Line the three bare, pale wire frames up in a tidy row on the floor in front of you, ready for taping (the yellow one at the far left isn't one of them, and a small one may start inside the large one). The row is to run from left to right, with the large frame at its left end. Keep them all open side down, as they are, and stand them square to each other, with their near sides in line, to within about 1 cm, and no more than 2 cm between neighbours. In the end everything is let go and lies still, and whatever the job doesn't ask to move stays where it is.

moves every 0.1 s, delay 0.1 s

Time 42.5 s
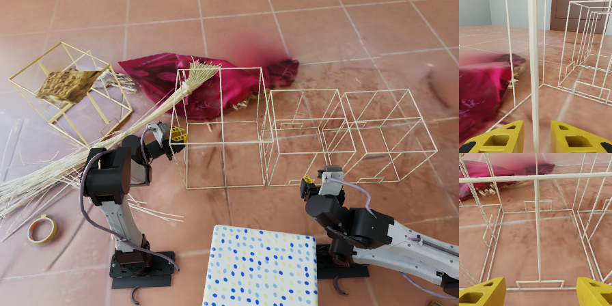C560 R569690339497538592600501503052 L466703387584500555555496416030

R500503500 L500502500499500500512
R500503500 L500502500499500500506
R500502500
R500502500
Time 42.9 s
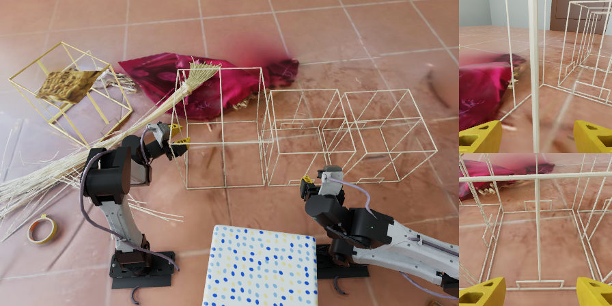C560 R569691339497538592600500503052 L466703386584500555555496416053

R500502500
R500502500 L496502497
L492502494
L489502491
L486500490
L482497489
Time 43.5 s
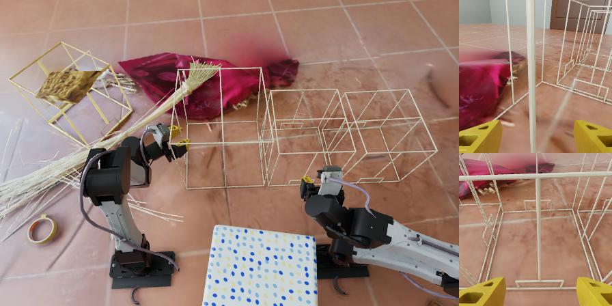C560 R569691339497538592600500503052 L465704385583501555555495417053

L482496487
L480494484
L479493482502502501500
L478491481503502501500
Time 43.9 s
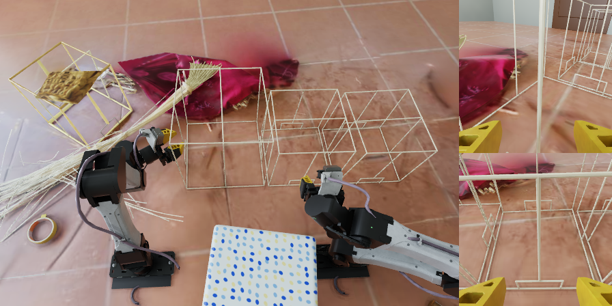C560 R569691339497538592600499504052 L459706383583501556556493418053

L479489480504502501500
L486490484504503501500
L493491489503503501500
L497491493502503501500
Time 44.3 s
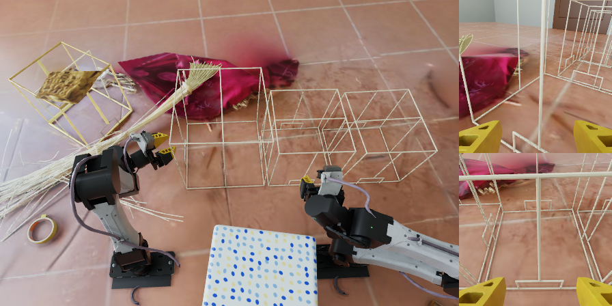C560 R569691339497538592600499504052 L453706379583501556556494417053

L497492495502502501500
L497491496
L496492496
L496492497
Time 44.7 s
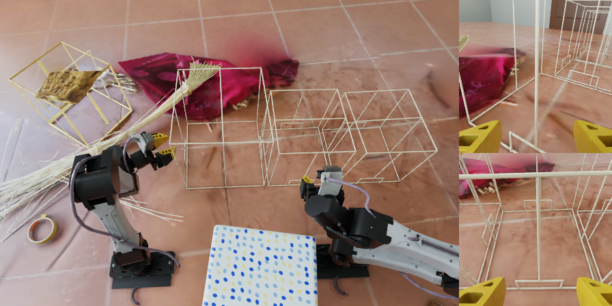C560 R569691339497539592600499504052 L454705378584501555554493416053

L496492497
L496492497
L496492497
L496492497
L497493497
L498496498
hold
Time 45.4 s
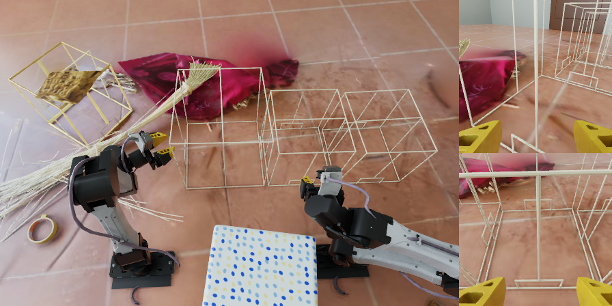C560 R569691339497539592600499504052 L453703378584500554554495416053

hold
hold
hold
hold
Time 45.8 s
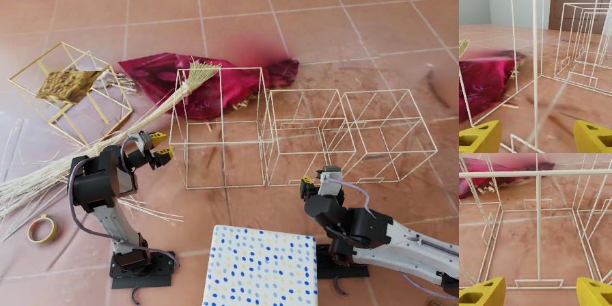C560 R569691339497539592600499504052 L453703377584500554554495416053

hold
hold
hold
hold
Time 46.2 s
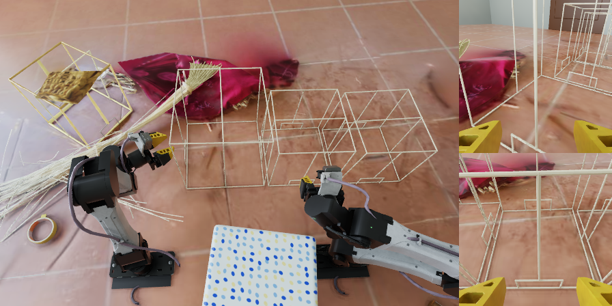C560 R569691339497539592600499504052 L453703377584500554554495416053

hold
hold
hold
hold
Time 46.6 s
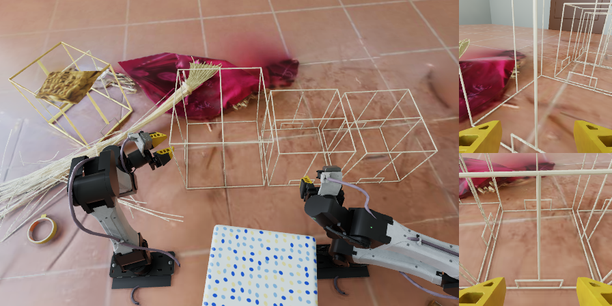C560 R569691339497539592600499504052 L453703377584500554554495416053

done
